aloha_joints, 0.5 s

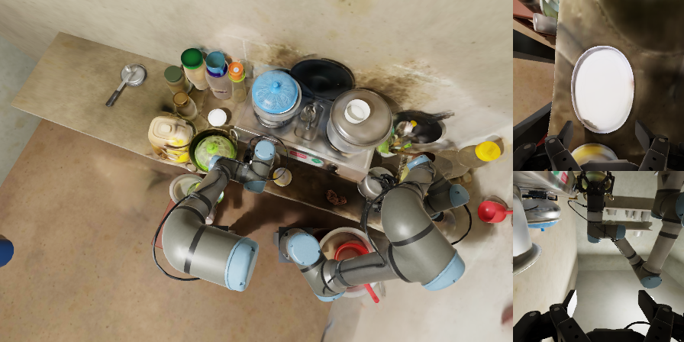R joints -145 -122 -95 -171 134 -24, 221 -435 288, 20 93 32, -97 23 -6, 87. L joints -106 -96 -132 -42 89 -98, 353 -47 29, 1 0 -100, 99 -14 1, 88. Camera 73 -14 1192, 23 0 -97, 2 -100 0
[-1.849, -1.676, -2.301, -0.738, 1.546, -1.718, 1.00, -2.539, -2.126, -1.663, -2.984, 2.332, -0.416, 1.00]

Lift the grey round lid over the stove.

[-1.854, -1.692, -2.300, -0.733, 1.545, -1.731, 1.00, -2.539, -2.126, -1.663, -2.984, 2.332, -0.416, 1.00]
